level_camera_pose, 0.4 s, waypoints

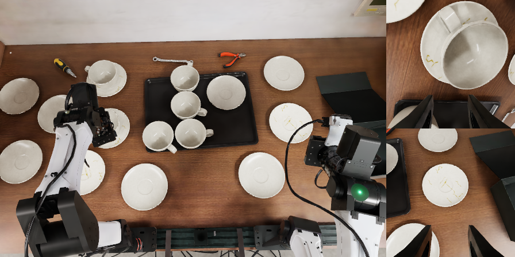R 325 679 216, 14 75 65, 99 -4 -16, 35. L -286 793 294, -8 96 27, -37 -28 89, 36. Camera 920, -1 94 35, 100 1 0
R581670304514575565599496484035 L428698324492596527463472589036

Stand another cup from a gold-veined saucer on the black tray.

R581670304514575565599496484036 L426704323491596526458473587037
